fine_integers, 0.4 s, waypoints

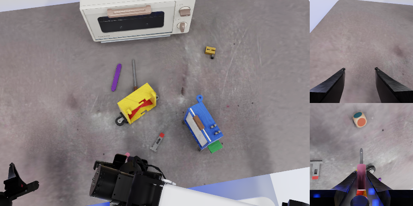R 242 81 102, 51 16 -84, 29 89 35, 11. L 237 362 193, 85 22 -48, 25 -97 0, 40. Camera 153 10 764, 34 -4 -94, -14 -99 0
24213,8050,10209,5118,25677,3699,1136,23744,36220,19260,-25774,-3206,-15282,4016

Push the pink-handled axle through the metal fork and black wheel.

33582,10400,10899,801,24024,793,0,23742,36243,19219,-25790,-3217,-15261,3999
